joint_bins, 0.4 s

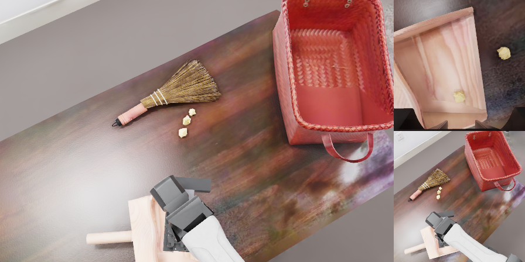R joints -10 82 54 -58 -4 40, 215 5 67, 8 6 -99, -75 -65 -10, 40. Camera 162 14 1005, 23 -24 -94, -72 -69 0

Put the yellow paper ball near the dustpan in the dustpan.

128 132 134 127 130 127 137
